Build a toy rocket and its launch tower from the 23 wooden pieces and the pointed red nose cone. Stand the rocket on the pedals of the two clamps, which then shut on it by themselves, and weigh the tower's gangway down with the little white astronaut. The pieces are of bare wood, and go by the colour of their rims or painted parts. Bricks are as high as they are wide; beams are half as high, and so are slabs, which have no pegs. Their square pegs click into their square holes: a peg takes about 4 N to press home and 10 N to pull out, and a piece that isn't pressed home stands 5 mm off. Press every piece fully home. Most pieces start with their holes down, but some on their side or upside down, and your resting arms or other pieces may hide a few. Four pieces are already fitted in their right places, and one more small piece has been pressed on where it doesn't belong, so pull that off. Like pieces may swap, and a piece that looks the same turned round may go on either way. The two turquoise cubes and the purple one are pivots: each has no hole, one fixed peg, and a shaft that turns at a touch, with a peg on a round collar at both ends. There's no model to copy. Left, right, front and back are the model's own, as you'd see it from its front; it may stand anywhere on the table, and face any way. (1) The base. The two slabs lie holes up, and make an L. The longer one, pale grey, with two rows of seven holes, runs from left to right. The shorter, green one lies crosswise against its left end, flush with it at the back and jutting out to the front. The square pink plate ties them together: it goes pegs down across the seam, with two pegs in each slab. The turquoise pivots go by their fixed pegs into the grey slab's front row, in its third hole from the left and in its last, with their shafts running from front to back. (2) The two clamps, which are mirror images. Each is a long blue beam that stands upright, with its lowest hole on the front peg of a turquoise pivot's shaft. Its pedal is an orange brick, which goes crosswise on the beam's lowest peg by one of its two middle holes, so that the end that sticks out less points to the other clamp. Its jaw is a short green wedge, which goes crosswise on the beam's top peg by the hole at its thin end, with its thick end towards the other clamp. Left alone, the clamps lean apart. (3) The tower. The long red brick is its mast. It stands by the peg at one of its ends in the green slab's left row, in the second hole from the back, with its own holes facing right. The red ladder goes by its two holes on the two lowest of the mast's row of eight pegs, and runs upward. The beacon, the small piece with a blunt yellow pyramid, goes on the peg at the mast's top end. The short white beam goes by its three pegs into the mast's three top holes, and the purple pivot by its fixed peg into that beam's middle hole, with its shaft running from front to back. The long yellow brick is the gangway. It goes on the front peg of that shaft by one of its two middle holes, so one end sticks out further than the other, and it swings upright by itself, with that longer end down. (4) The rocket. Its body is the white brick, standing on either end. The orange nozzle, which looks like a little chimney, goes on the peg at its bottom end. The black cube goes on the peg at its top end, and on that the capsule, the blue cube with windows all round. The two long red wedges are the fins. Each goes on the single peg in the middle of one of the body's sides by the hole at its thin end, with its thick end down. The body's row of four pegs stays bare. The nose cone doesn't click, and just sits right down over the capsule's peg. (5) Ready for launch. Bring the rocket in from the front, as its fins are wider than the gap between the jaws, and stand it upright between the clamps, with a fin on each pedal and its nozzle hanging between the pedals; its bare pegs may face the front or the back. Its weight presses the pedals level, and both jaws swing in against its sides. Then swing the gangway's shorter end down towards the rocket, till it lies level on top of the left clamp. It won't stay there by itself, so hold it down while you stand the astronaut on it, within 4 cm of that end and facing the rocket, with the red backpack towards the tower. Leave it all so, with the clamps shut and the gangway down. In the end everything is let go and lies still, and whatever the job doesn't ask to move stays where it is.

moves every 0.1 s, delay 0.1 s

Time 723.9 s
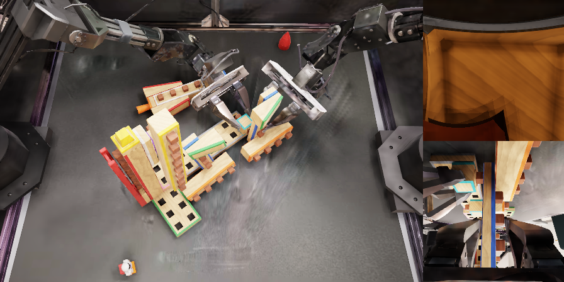C566 R524656330441568456440500580027 L519670337558526423580500560031

R499501501
R498501502
R498501502
R499501502
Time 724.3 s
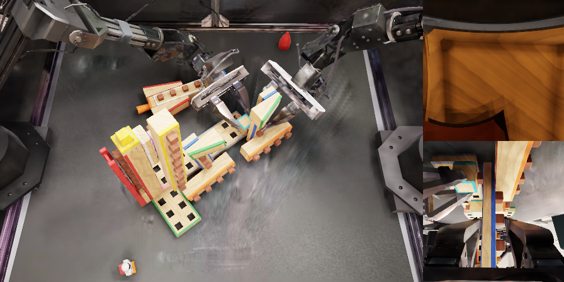C566 R523656330441568456440500580027 L519670337558526423580500560031

R499500502
R498500503
R498500502
R499500502
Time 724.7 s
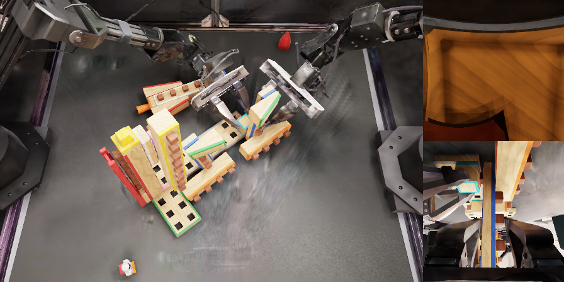C566 R523656331441568455439500580027 L519670337558526423580500560031

R499500502
R499501502
R499500502
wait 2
R499500503 L501500497
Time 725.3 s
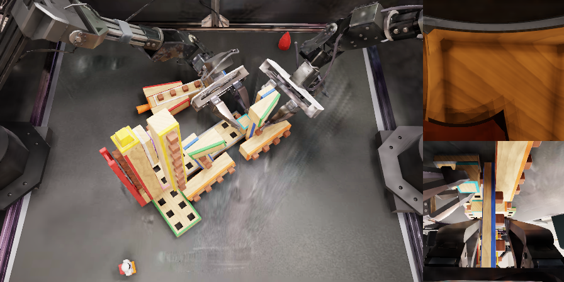C566 R523656331442568455439501579027 L519670337558526423580500560031

R497499505501501501490 L502499494500501500490
R497499506 L501499494
R496498508503501501490 L502499491500502499490
R496497510503501502490 L502499488
